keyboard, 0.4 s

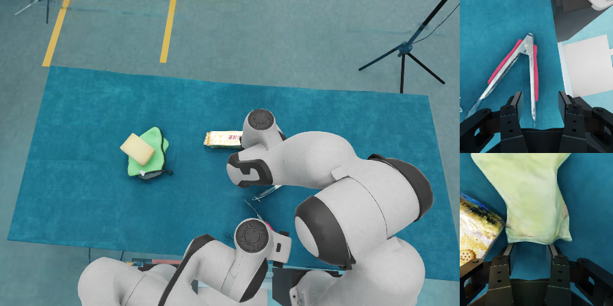R 93 1089 358, 0 100 0, 56 0 -83, 37. L 102 1007 48, 14 99 -2, -25 2 -97, 42. Camera 1109, 1 94 33, 100 -1 0

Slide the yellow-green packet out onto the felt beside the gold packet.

R> d20 f2 w5 q9
